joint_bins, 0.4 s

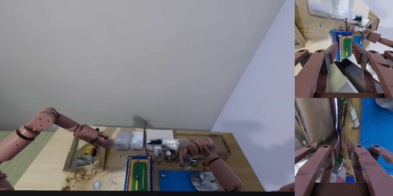R joints -87 104 87 -82 -11 70 115, 406 -224 57, 24 -3 -97, -97 11 -24, 18. L joints -97 -74 111 -120 -52 84 -51, 394 213 284, 0 -61 -79, 1 -79 61, 36. Torso joints 352. Base. Camera 57 -1 908, 77 0 -64, 0 -100 0

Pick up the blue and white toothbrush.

142 127 139 166 128 103 125 52 128 128 128 128 128 128 128 111 128 128 128 128
